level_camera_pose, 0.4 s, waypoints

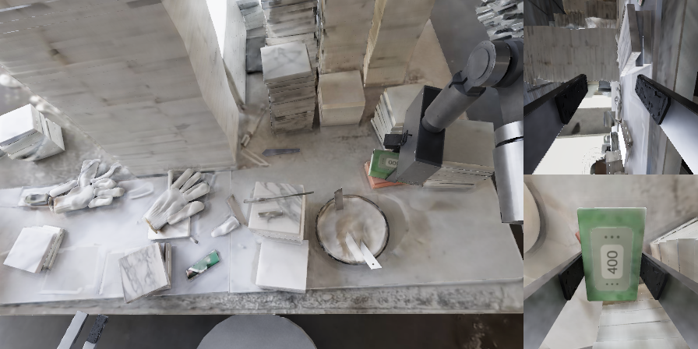R 209 647 319, -13 99 4, 30 0 95, 58. L -442 621 1, 25 7 97, -2 100 -7, 59. Camera 696, -13 89 44, 99 15 0
R552662330487599504530500595058 L389655250525507597498600493059

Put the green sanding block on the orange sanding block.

R552662330487599504531501595074 L390655250525507596498600493060
